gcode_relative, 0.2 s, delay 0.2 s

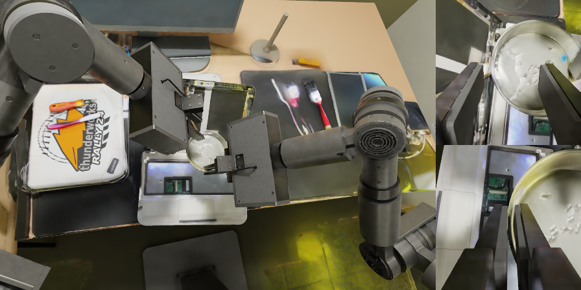R 405 -1 158, 13 56 -82, 99 -7 11, 3. L 483 19 203, -13 -58 -81, -99 7 11, 31. Camera 305 91 652, 29 -22 -93, -18 -97 17

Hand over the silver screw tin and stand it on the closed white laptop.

T1 G91 G1 X0.6 Y-1.3 Z-0.4 A0.0 B0.0 C0.0 S0.0
T2 G91 G1 X0.6 Y1.0 Z-0.3 A0.0 B0.0 C0.0 S30.3
